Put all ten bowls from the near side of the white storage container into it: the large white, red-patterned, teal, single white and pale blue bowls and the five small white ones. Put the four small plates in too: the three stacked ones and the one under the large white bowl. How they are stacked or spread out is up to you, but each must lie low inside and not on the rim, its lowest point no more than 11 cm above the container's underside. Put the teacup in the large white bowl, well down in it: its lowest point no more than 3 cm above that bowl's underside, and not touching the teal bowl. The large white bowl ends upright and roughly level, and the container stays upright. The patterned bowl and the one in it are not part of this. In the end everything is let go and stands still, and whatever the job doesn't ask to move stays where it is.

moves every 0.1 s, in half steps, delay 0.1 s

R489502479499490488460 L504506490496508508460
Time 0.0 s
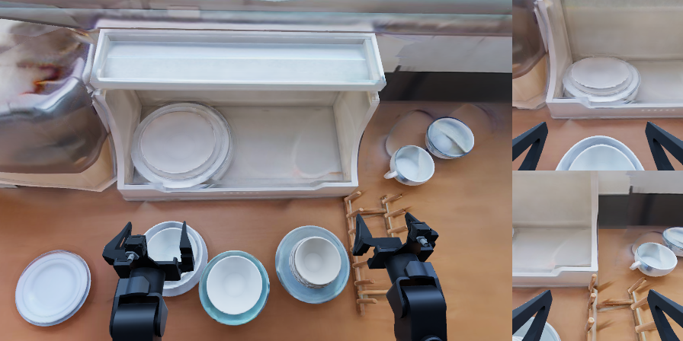C567 R573655292496536593600500505099e591666175 L461652285496535594600501504099e454665168

R476502459495478476460 L511510481493516514460
R473504443494474468460 L509512472491520518460
R477498445496474466460 L516516469489522517460
R471496446495472470476 L517512471491522516473
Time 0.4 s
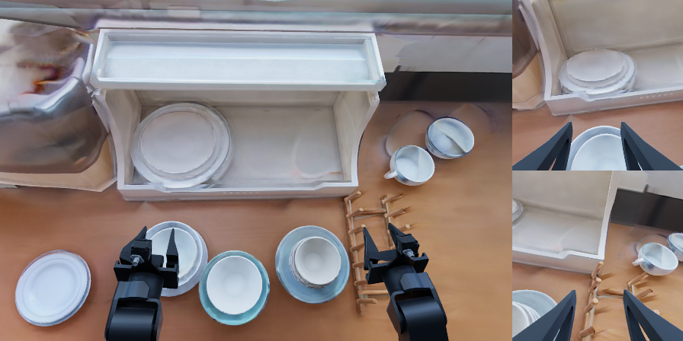C567 R569657285490541591597484518040e597664172 L462655282502540592599510493040e448664166

R473494447495472470492 L517512471491522516490
R475498445495474470500 L517514471491522518500
R471496444495474470500 L519514471491522516500
R469500442495472470500 L519512471489522515500
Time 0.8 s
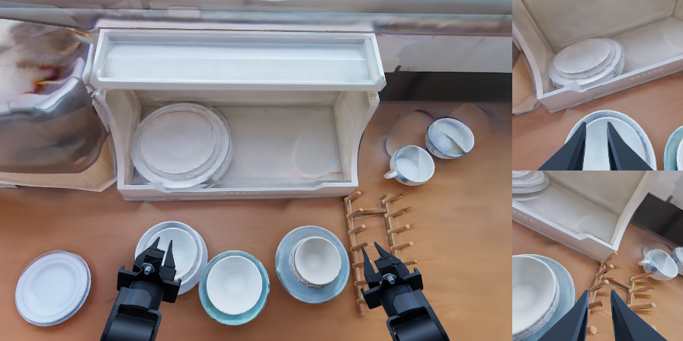C567 R564658275484548586587465536023e607661168 L465657277510546588595521478021e440661164

R471500444497472470500 L518512469489522515500
R475508445496474468500 L517510471491522516500
R473512447493472470500 L518514469491520518500
R473514447493472472500 L520514469491522516500
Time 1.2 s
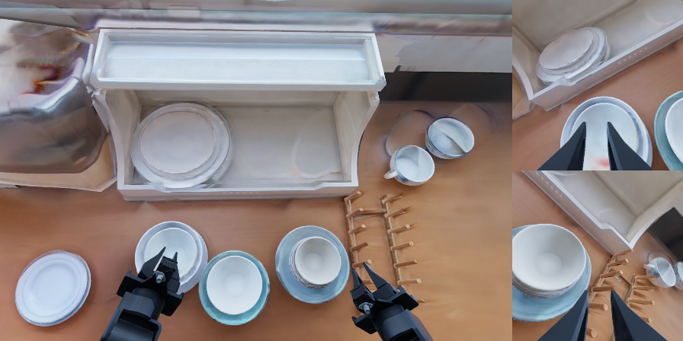C567 R558660265480556581569449552023e614657167 L467660273516554582588530463021e432657164

R475514447495474470500 L520516469491522516500
R473518445493472470500 L516516469489522517500
R471516444493472470500 L518514469489522517500
R477514449495474470500 L519510471491522516500
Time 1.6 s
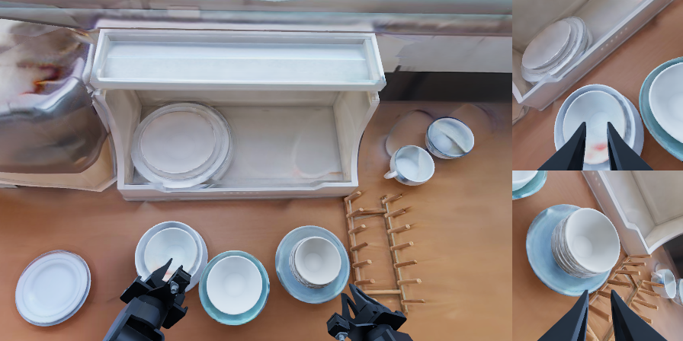C567 R554664255479564574545439565023e619654169 L470663267520563575578537449021e425654164

R470510450495472472500 L519508473491522514500
R476514463497472470500 L517510477491522514500
R479514479499472472500 L513508483493522516500
R488522499497476474500 L510508493493520516500
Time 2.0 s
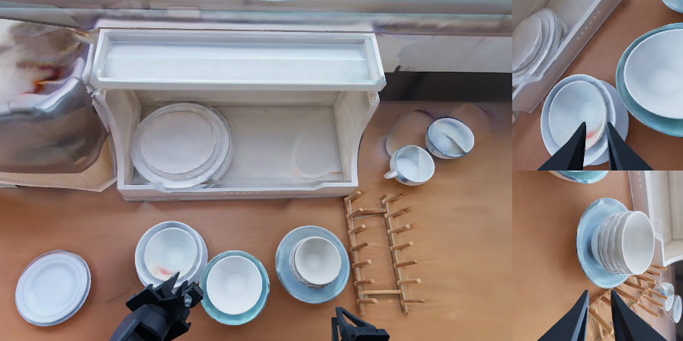C567 R548669245481572566518436575023e621654172 L472667261523571567565540435021e420650165

R494528510497480476500 L508508496495518514500
R501528516499486480500 L506508500496514508500
R501524514499488484500 L500512502494510508500
R503522512499490484500 L496514506496508508500
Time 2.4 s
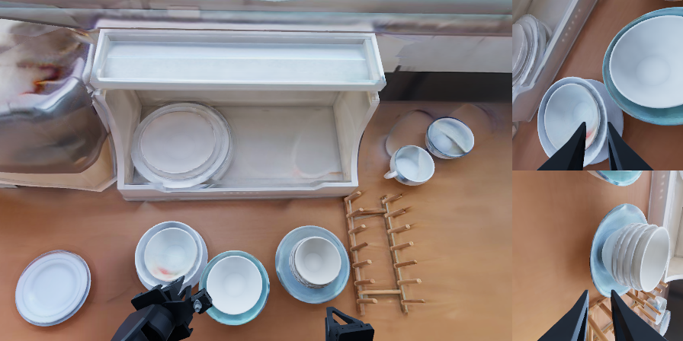C567 R546674245483576563499436577023e621654180 L474668260524575562554543427021e417648169

R503516514499492488500 L498512506496506506500
R503514512498492490500 L496514504496506504500
R504514510498492490500 L498512506496506504500
R505514510499494488500 L494512506496504506500
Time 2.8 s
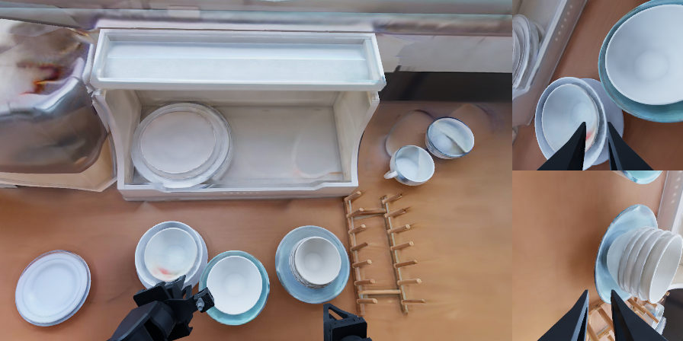C567 R546677247485578561490437577023e621654184 L474670260524577559549543424021e415647172

R505512510498494490500 L498510506498506504500
R502506510500496494500 L498508502
R502502506 L496506504
L498504504
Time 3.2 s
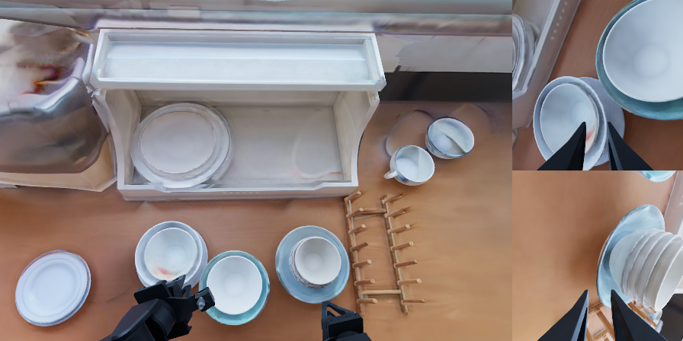C567 R546679248486579560485439578023e621653186 L474671260524578558546543422021e414646173

R502500504 L498504504
R502500504 L498504502
R502500504 L498504502
R502498504
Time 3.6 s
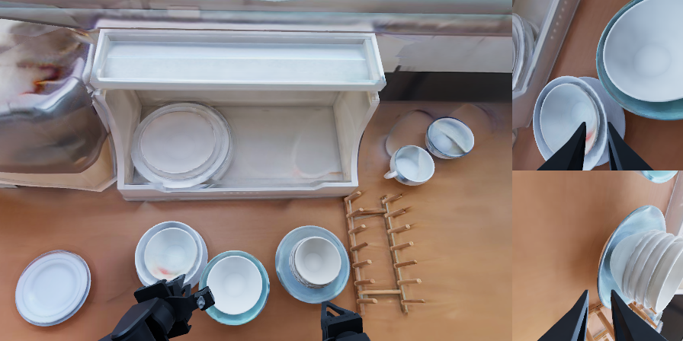C567 R546679248486579560484439577023e621653187 L474672261524578558546543422021e414646173

R502500502
hold
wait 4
R500510510 L488512507
R497522518 L475524515
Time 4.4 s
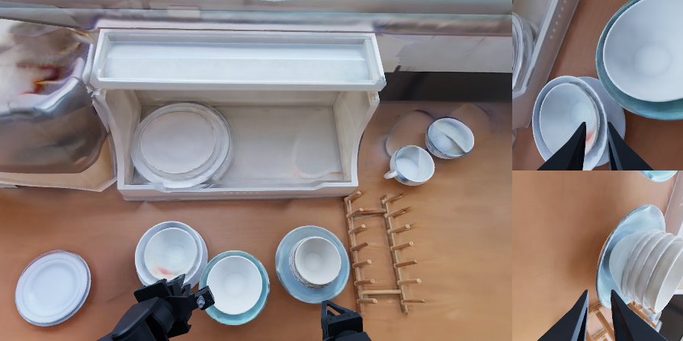C567 R546680248486579560484439577023e621653187 L474672261525578557545543422021e414646173

R499528522 L469536518
R497528518 L475538519
R495526518 L485536515
R493524518 L489538513
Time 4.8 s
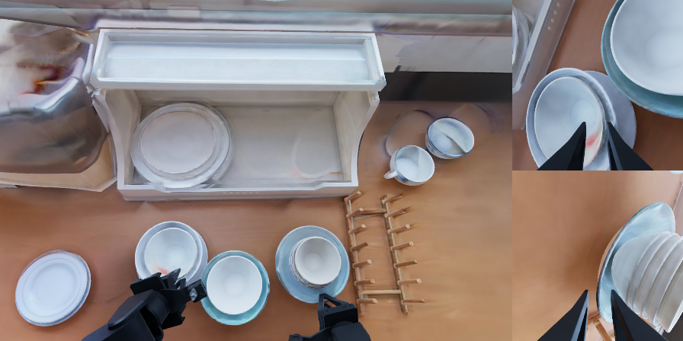C567 R546685252487579560483439577023e621653189 L470678264525578558545543422021e413645174

R491522518 L496526508
R491522516 L496520498496498502500
R492512510 L502516490496498502488
R492504504 L507518486496498502488
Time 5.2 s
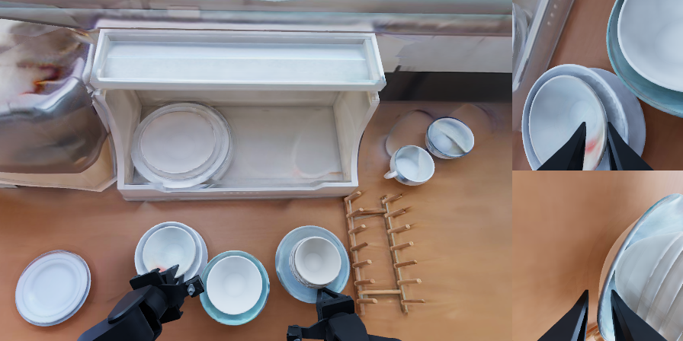C567 R547689255488579560482439577023e620653191 L468680266525578558545544422018e413645175

R490498500500500502477 L505516488496498500485
R490498500500500502477 L506510492498498500492
R488498499500500504491 L504510492498498500494
R492506496 L506508492498500498494
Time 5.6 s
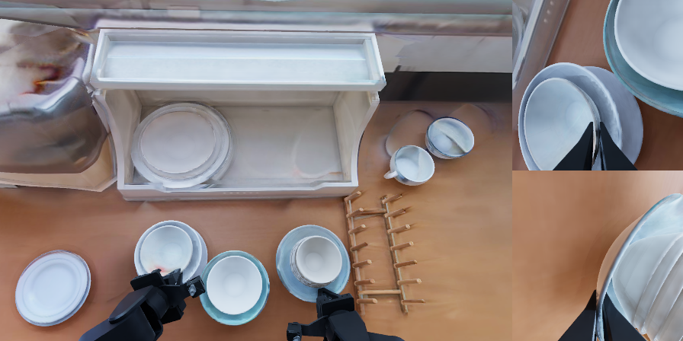C567 R547688257488579561483438577004e620653192 L468681266524578557545544422006e413645175

R492504496 L506508492498500498494
R492504496 L504508492
R494484496 L504492492
R496464496 L504476492
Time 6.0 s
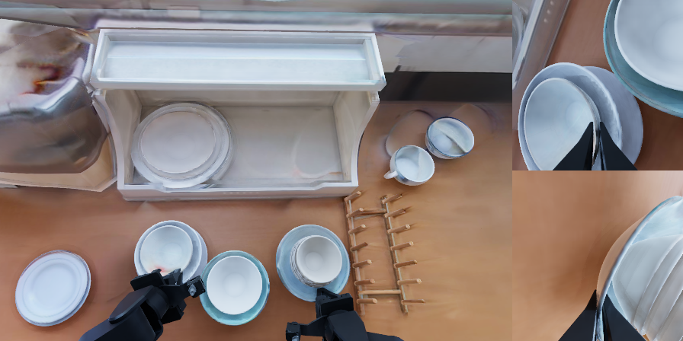C567 R546688257488579560483438577004e620653192 L468681266523579557545544422006e413645175

R494432496504498502497 L508450490502500498494
R494406504510498504497 L508426494508502498495
R489380511516498509497 L512402497512504497495
R487352525523500511498 L506392500514502497495
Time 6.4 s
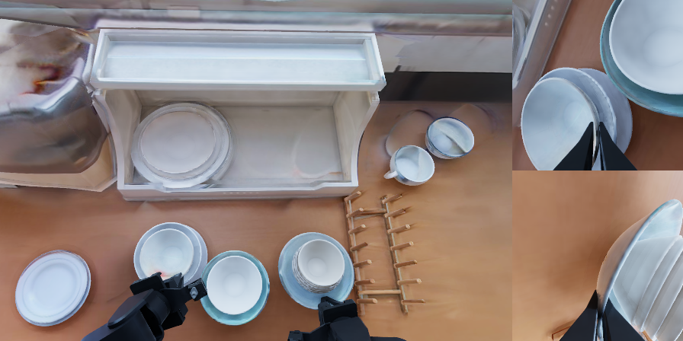C567 R548684251491583554480445581003e619654192 L470675262524580555546540421006e413645174

R484372535527500513497 L500420506514502499495
R484410535525500513497 L499448514512502501495
R495450518516500507497 L498470510508502500495
R495460514512500505497 L500472510508502498495
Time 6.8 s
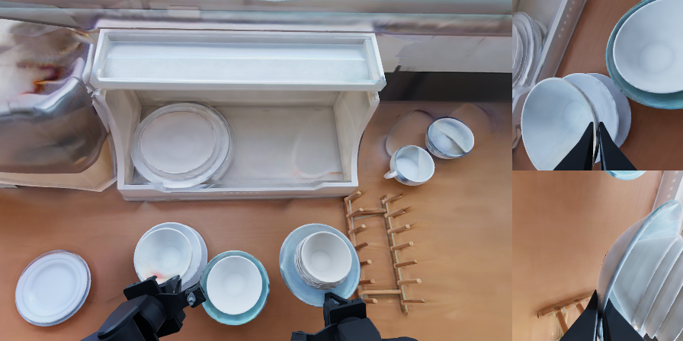C567 R546671254488580559482440578003e618654194 L471667261524579557546542422006e412644174

R497460514512500505497 L498474510508502500495
R495458514512500507497 L498474508508502500495
R495460514512500507497 L498478508506500500495
R497472512508500504497 L500486504
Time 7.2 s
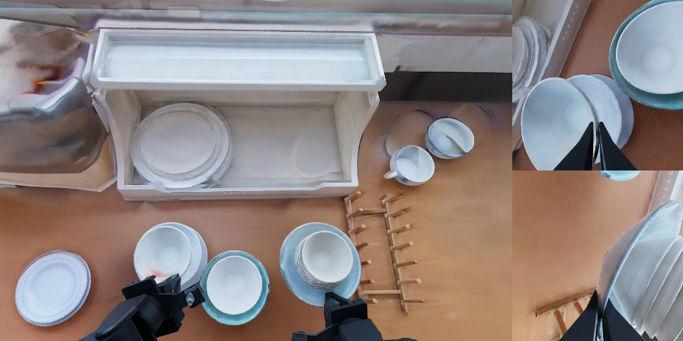C567 R546669254487578561482438576003e618654195 L470665262525577558546544423006e411643175

R500488506 L502494502
hold
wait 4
R499498528500504500497 L512500495500502500495
R495500556500508500497 L525500489
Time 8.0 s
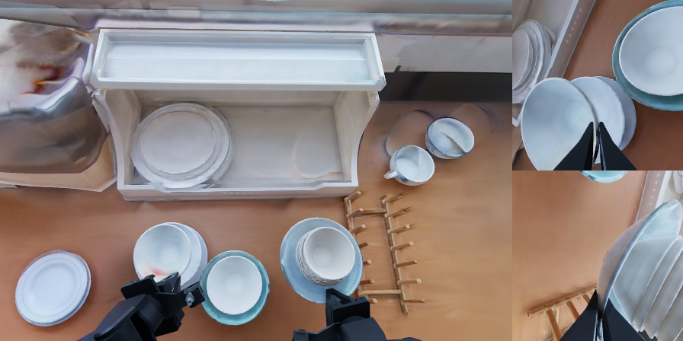C567 R546666256486576563483436575003e617654197 L470664262524577559546545423006e411643175

R494502578502512498497 L537500486498504500495
R494508578500512498497 L547504484498506500495
R496514574498510498497 L549504484498506498495
R498514574496510498497 L545502484498506500495
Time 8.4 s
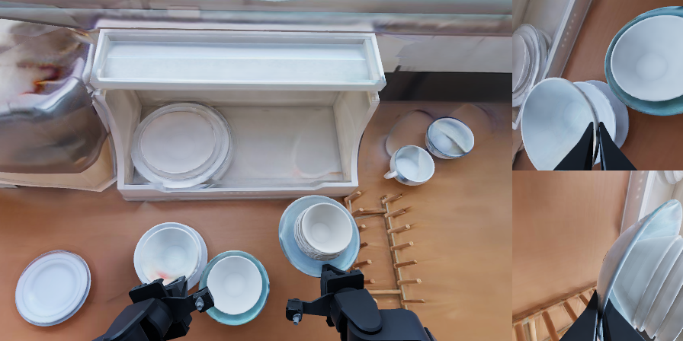C567 R544665269489575565487434574003e613654205 L475663260524578558545544422006e413645176

R498510576498512498497e462502540 L543502484
R496508576498512500497e458502540 L545500484
R492508574498512500497 L545502482500506498495
R494510574498510498497 L547504480498506498495
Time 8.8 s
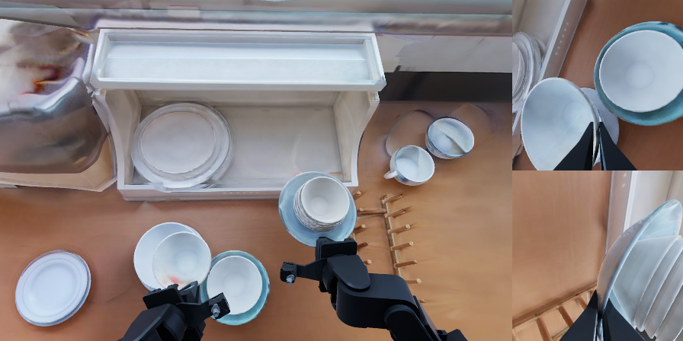C567 R543666283494576565492435575003e607653213 L481663258525578558543544421006e417648177

R496508576498512498497 L543506482498506500495
R496508576498512500497 L545504482498506500495
R494508576498510500497 L543502482
R496508574498510498497 L545500484500506498495
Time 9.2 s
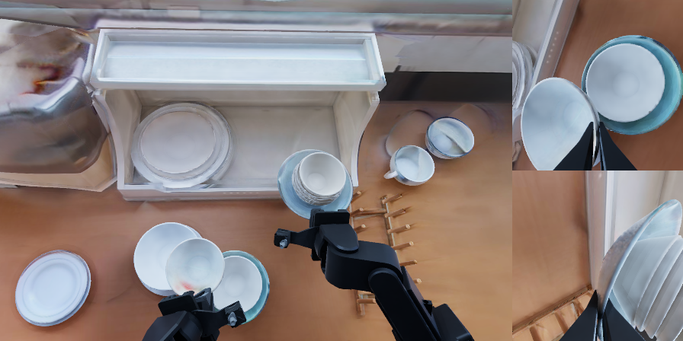C567 R542667297498576565498435576003e602651221 L487664255525579556541544420006e421651178

R496506576498510498497 L545504484500506498495e517510513
R492506574498510498497 L541506484e515510513
R490506574498510498497 L541510482498506500495
R490508574498510498497 L541510484
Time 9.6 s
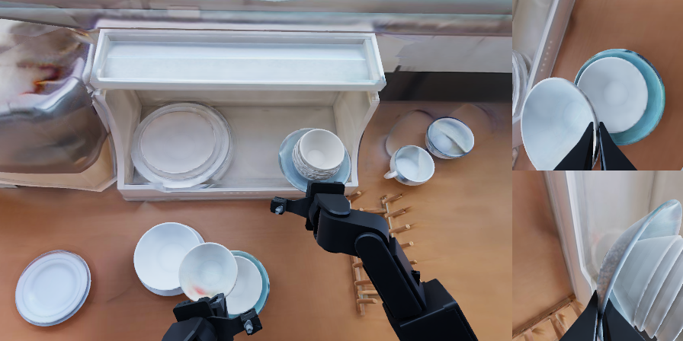C567 R542667311502576565503435576003e597646230 L493664253526579555539544419006e424653180

R492508574498510496497 L539516484
R494506572498510496497 L539520482
R493510570498508496497 L535530480
R493514570498506496497 L533538478494504500495
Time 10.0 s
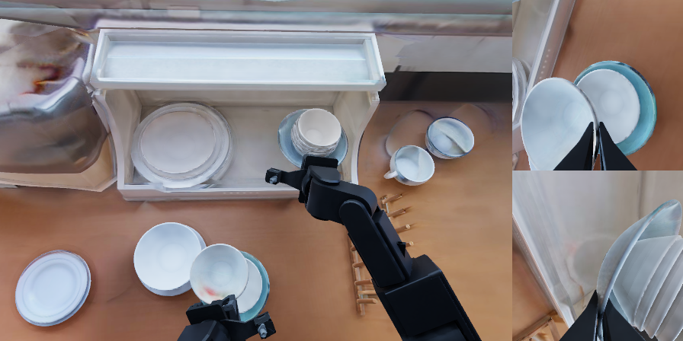C567 R541668325506576565508435575003e591641239 L499664253527577557539546420006e428655180

R495526562496504496497 L525546477492502502495
R499536556494504496497 L523550481492502500495
R502548540494504496497 L519550481492500500495
R505548526494502494497 L515550481492500502495
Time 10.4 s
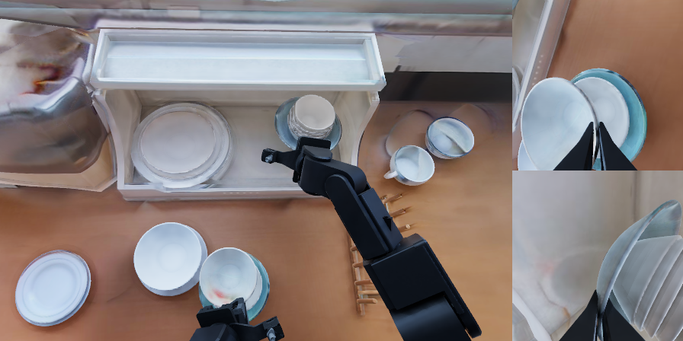C567 R539673336507577564511436576003e586634247 L502669251527577557538546420006e430657179

R503542518496500494497 L515542483492502500495
R501530514 L513538485492500500495
R499516512 L509536486494500502495
R497508512500500496497 L511534483494502502495
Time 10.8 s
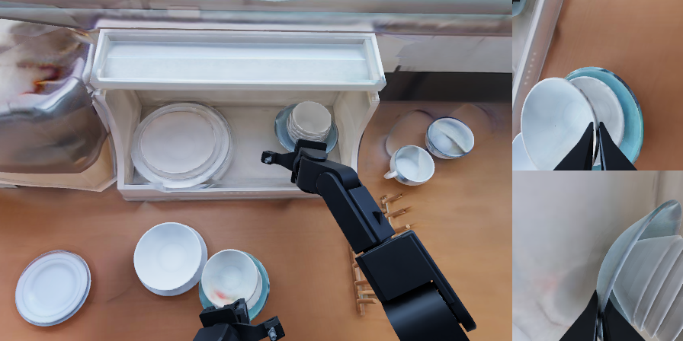C567 R540682338508579561511438578003e583632249 L503673251527577557538546420006e431657177

R498506510 L511532483492502500495
R500510508 L509530484494500500495
R502516504 L507530484494500502495
R502522502 L507532482492500502495
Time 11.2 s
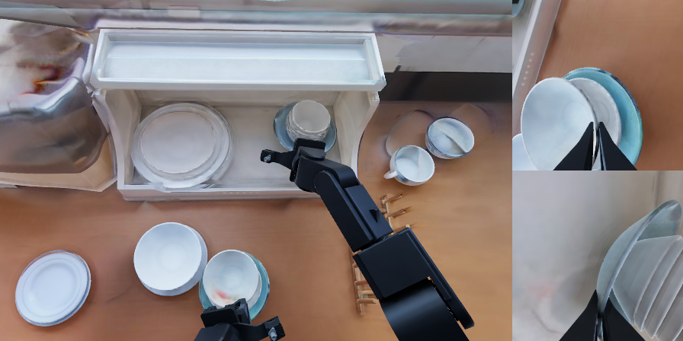C567 R540683339508578562511438578003e582631249 L503674251528577557538546420006e431657176

R504522500 L509530484492502502495
R504522496 L509528484492502502495
R506520494496500496498 L509526484494500500495
R506520494496500496518 L509522484494500500514
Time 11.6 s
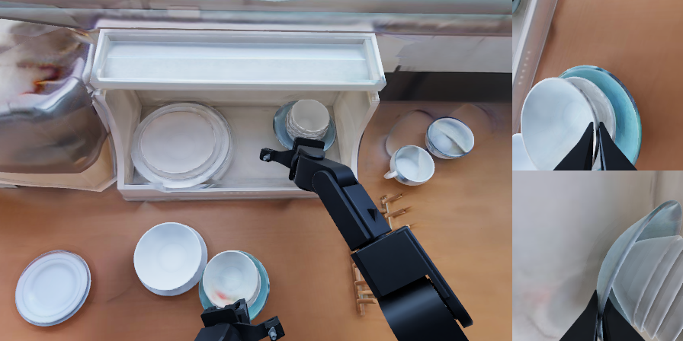C567 R539683340508578562512437577003e581631250 L503675251528578557538545420006e431657176

R506520494496500496518 L507524484494500502510
R506522492494500494513 L509522484494502502507
R509528488494500496500 L507520486
R506522490 L502512492
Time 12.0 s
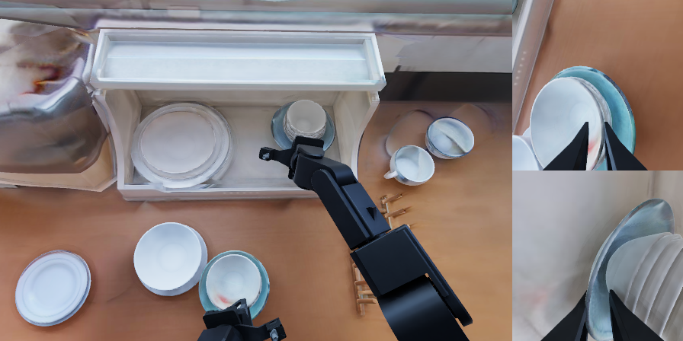C567 R539683341508577563511437577019e581630250 L504677250528578556538544419015e431657175

R508518490 L500508496
R508518490 L500508496
R506516492 L500508496
R506514492 L500508498
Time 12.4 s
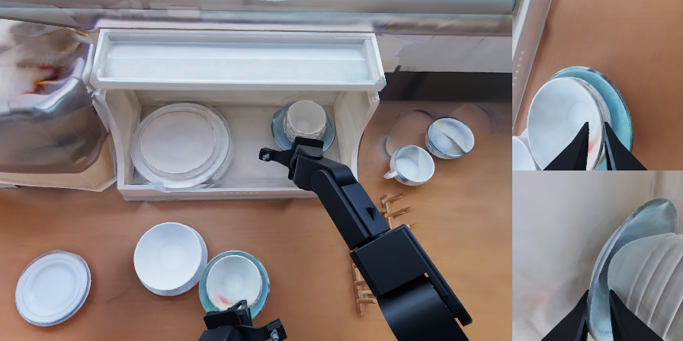C567 R539684341508578562511437577019e581630250 L504677250528578556538544419015e432658175

R504510494 L498508498
R502506496 L498508498
R504506496 L498506498
R502506496 L498506498
R500506496 L498506498
R500504498 L498506498
L498506498
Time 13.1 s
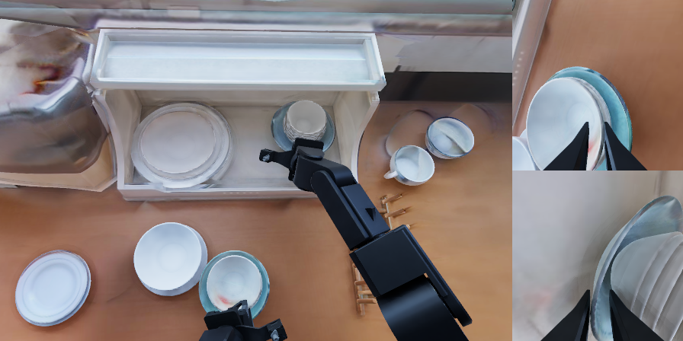C567 R539684340508578562511438577019e581630250 L504677249528578555538544419015e432658175

L498506498
L498506498
L498506498
L498506498
R499480484 L496486494
R496460468 L495464490
R488444461506500508500 L484452497
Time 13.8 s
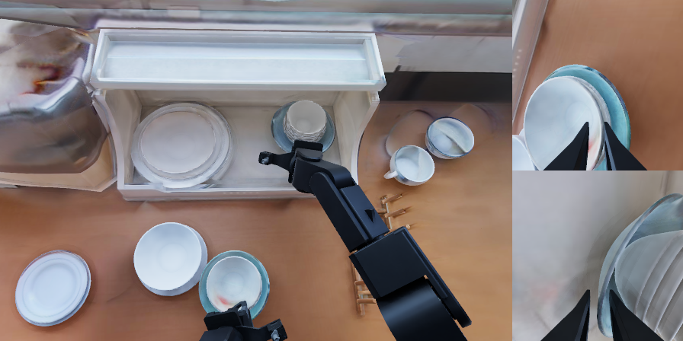C567 R538684337510579560509439579019e581632249 L504677248526580553538542418015e432658175

R510438466510502508500 L477440511508500494500
R522442461511504511500 L457444524512498497500
R528446455515506513500 L448450531512500497500
R531450449517504515500 L444456533512500497500
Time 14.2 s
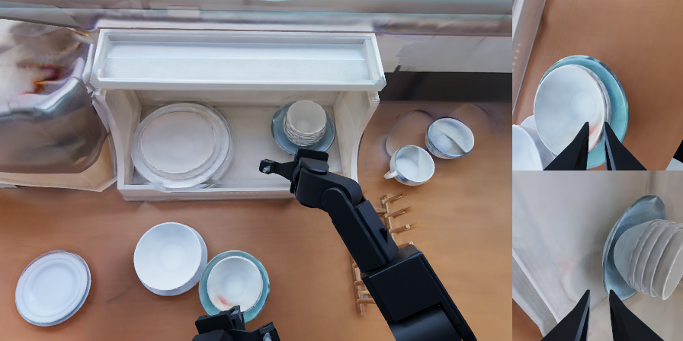C567 R539675328508577563513436576020e588640241 L500674247528581551538539416015e428656175

R535450448517504515500 L442456539512498499500
R542450454517508517500 L444462533510498498515
R546452458515510519500 L444466537512498499515
R556462463513512521500 L442474531510500498509
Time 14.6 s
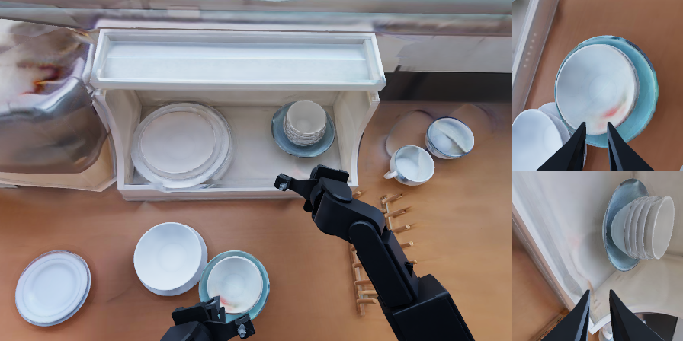C567 R546668318504572570523432569020e596648229 L490671251529580553539541417024e420650174

R566470465513512521500 L440482531508498500500
R574478466509514520500 L443488527506498500500
R574480466509516522500 L449492525506498498500
R547480482507510512500 L465490518
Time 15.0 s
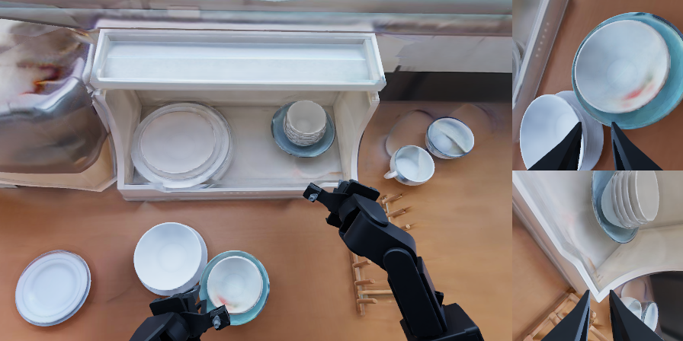C567 R557665310500568573539433562020e604652217 L481671255530578555540542419029e413645173

R541482484505508510500 L473496515
R541478486507508514500 L483500513
R551484479507510512500 L473504515
R537492486504506506500 L477496511
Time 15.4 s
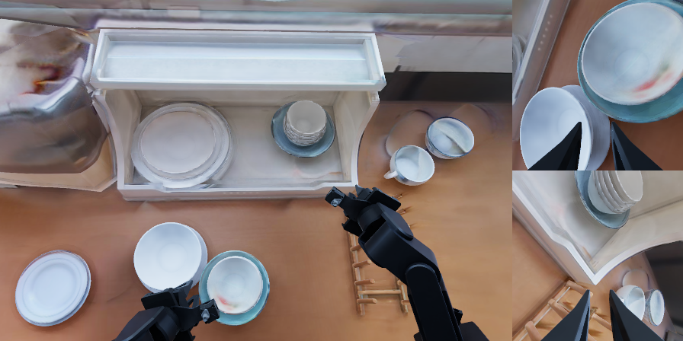C567 R565663307498565576549435558020e608654210 L477674257531577555541542419029e411643173

R524488491504504506500 L486488507
R524482493506504508500 L494482508506500500500
R531486489506506508500 L494482508506500500500
R529490489504506506500 L494482508
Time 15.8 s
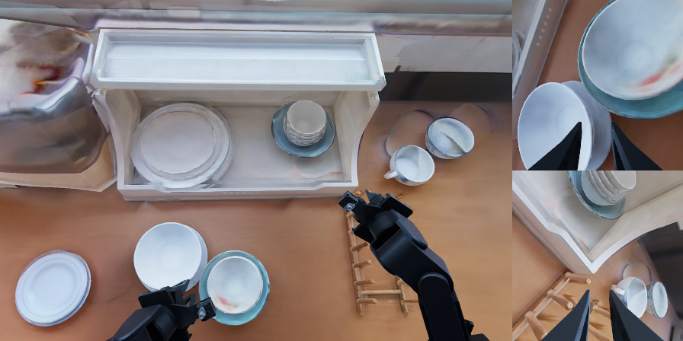C567 R569663305497564577554436555020e610655205 L476675258530578555541542419029e410643173

R522488493504504504500 L496484504
R522486495504504504500 L500486504
R524488493504504504500 L504488502
R524488493504504504500 L504490502
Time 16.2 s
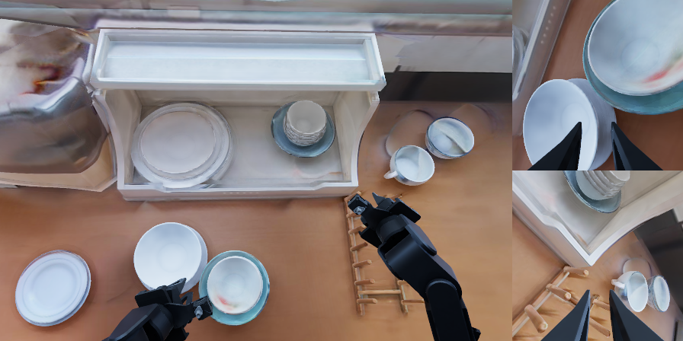C567 R572663303497563578558438553020e612655202 L474674258530577556541543419029e410642172

R518490495 L502494502
R512488501 L502496502
R508490500 L500496502
R508490502
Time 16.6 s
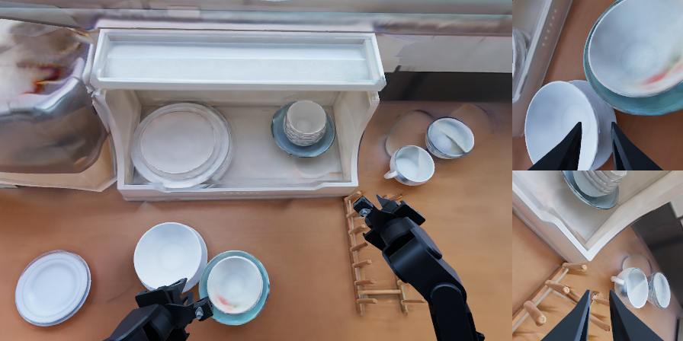C567 R573663302497563578559438552020e613655200 L475673258530577557541543420029e410642172

R508490500
R508490500
R508492500
R504496500
hold
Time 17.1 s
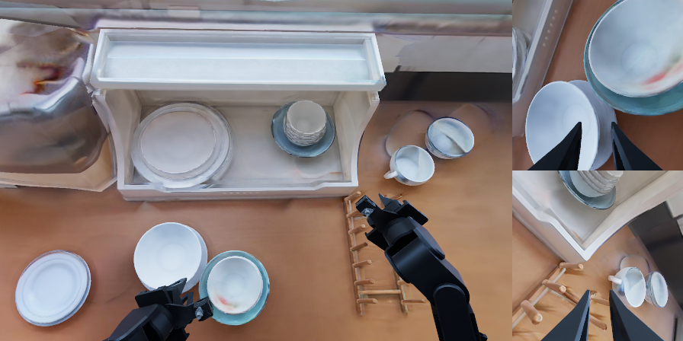C567 R574661302497562579559438551020e613655200 L475673258530577557541543420029e410642172

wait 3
L496512504
L490524507
L484534509
L480542509
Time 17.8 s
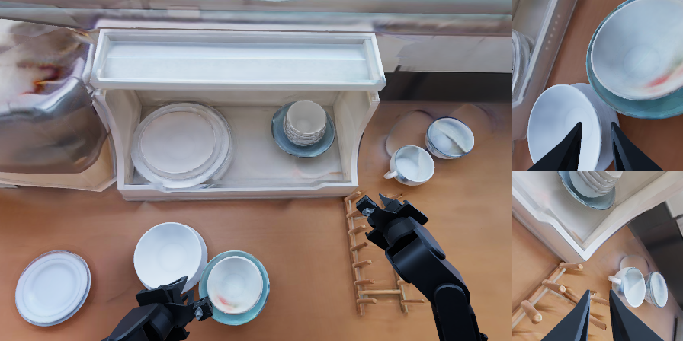C567 R574661302497562579559438551020e613655200 L475674259532575558540545420029e410642172

L484542509
L486540507
L490538507
L494540506
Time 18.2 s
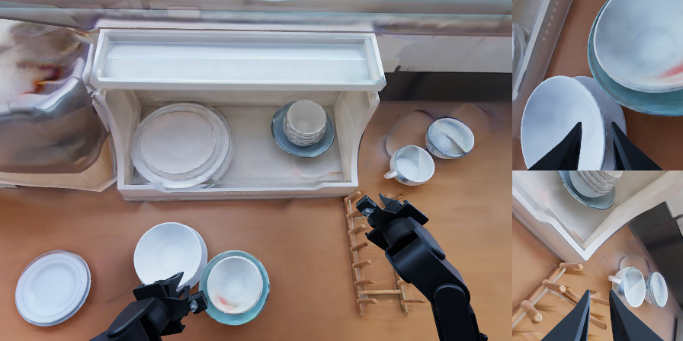C567 R574661302497562579559438551020e613655200 L472679261531575558541545421029e410642172

L498530502
L498520500
L502512500498500500470
L502512500498500500470
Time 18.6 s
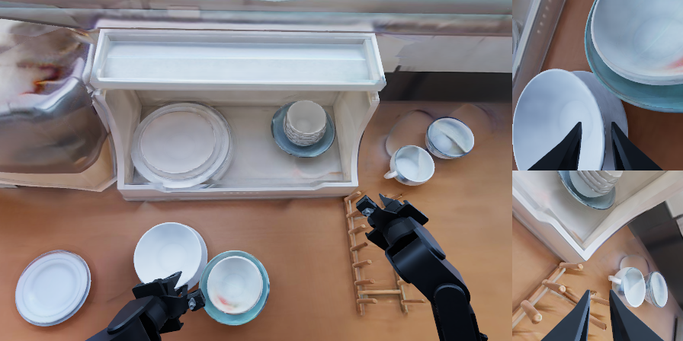C567 R574661302497562579559438551020e613655200 L470681262530576558541545420022e410642172

L502512500498500502485
L502512500498500502494
L502510502498500500494
L502510502498500500494
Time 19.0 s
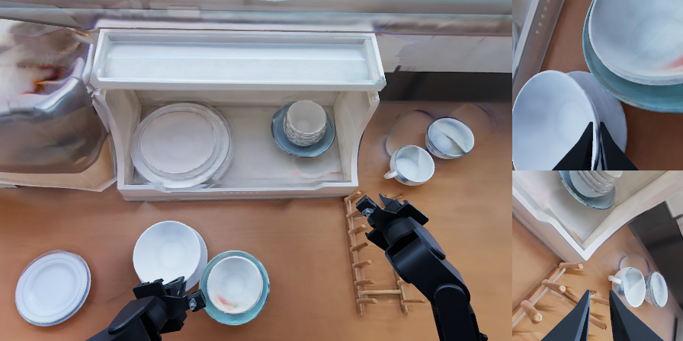C567 R574661302497562579559438551020e613655200 L471682262530576558540545420007e410642173

L500492500
L500474498
L500444498
L504418502
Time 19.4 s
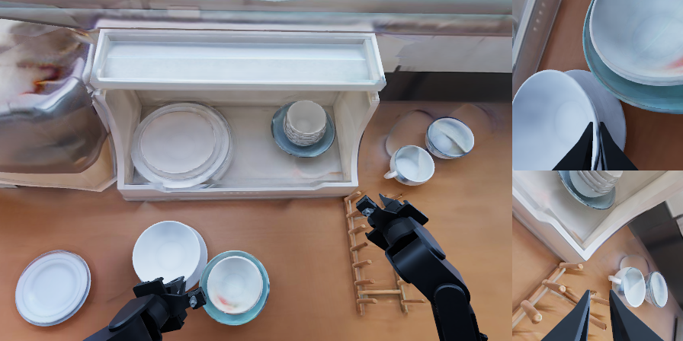C567 R574661302497562579559438551020e613655200 L471682261529578555541541419007e409642174

L502388510510502498494
L499368518514502499494
L501404514514504501494
L504444510514504501494
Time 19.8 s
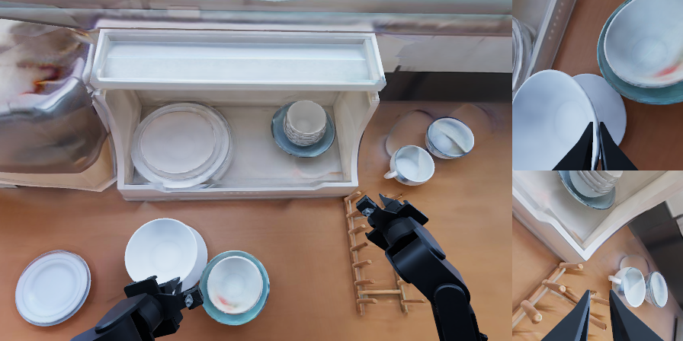C567 R574661302497562579559438551020e613655200 L471668261529579553541540418007e407639177

L504474502508502498494
L502476500506502498494
L502476500506502500494
L502478500506502500494
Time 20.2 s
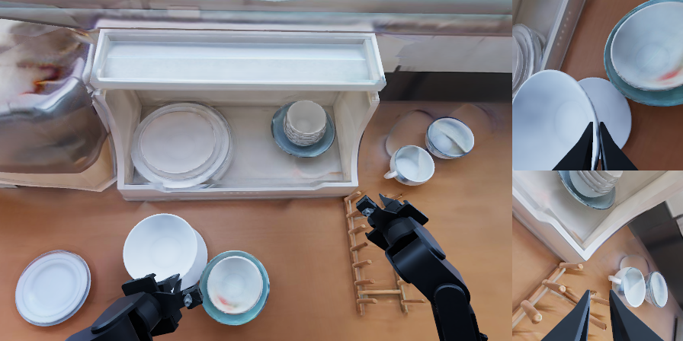C567 R574661302497562579559438551020e613655200 L471665262529578555541541419007e406639178

L502480500506502498494
L500488502
L498496500
hold
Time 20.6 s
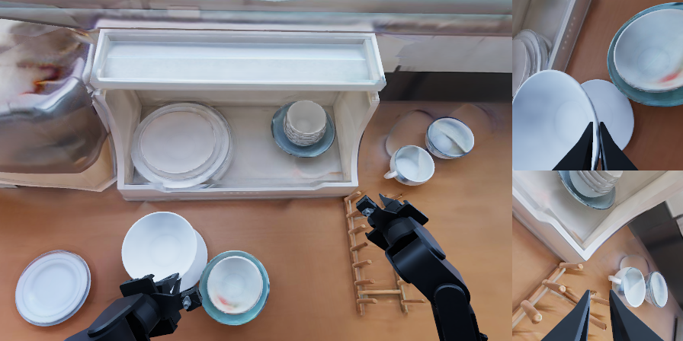C567 R574661302497562579559438551020e613655200 L471663262530577556540543419007e406638178

hold
L517500521500496500494
L536500544500492500494
L557496565502492496494
L561504563500492496494
